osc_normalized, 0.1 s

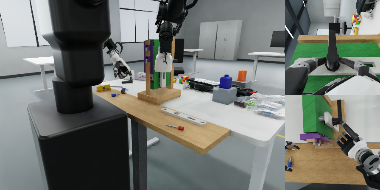R 439 -61 225, 74 67 -2, -2 -1 -100, 23, tips -3 115 203, -4 158 209, -13 120 143, -34 125 145, -52 130 146. L 284 144 122, -35 -67 -65, 90 -5 -43, 94, tips 10 77 206, 12 191 214, 20 120 144, 41 126 145, 59 131 145. Camera -231 -769 348, 55 78 -30, 81 -58 -1

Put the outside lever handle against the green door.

[-0.005, 0.007, -0.003, 0.000, 0.000, 0.012, 1.00, 0.000, 0.000, 0.000, 0.000, 0.000, 0.000, 0.000, 0.000, 0.000, 0.000, 0.000, 0.000, 0.000, 0.000, 0.000, 0.000, 0.000, 0.000, 0.000, 0.000, 0.000, -0.84, 0.000, 0.000, 0.000, 0.000, 0.000, 0.000, 0.000, 0.000, 0.000, 0.000, 0.000, 0.000, 0.000, 0.000, 0.000]
